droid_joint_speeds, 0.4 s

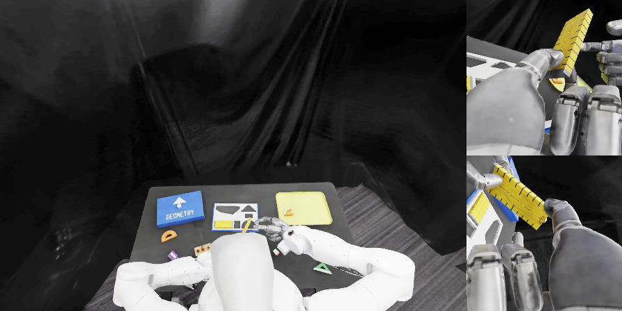R joints 70 -67 -8 115 -12 -17 -7, 403 -83 199, 7 98 -17, -62 17 77, 50, tips -51 -67 201, -48 -127 200, -22 -77 99, -3 -78 93, 16 -85 82. L joints 60 -45 -19 101 92 19 -19, 384 -17 159, 75 -50 44, -43 -87 -24, 8, tips -44 82 193, -45 99 191, -28 75 100, -8 77 94, 9 86 86. Camera -46 25 1231, 66 -2 -75, -7 -100 -3

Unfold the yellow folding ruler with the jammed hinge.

[0.71, 0.33, 0.15, -0.59, -0.21, 1.19, -0.97, 0.45, 0.000, 0.000, 0.000, 0.000, 0.000, 0.000, 0.000, 0.000, 0.000, 0.000, 0.000, 0.000, 0.000, 0.000, 0.000, 0.47, -0.14, -0.13, -0.25, -0.97, -0.03, -0.25, 1.00, 0.000, 0.000, 0.000, 0.000, 0.000, 0.000, 0.000, 0.000, 0.000, 0.000, 0.000, 0.000, 0.000, 0.000, 0.000]
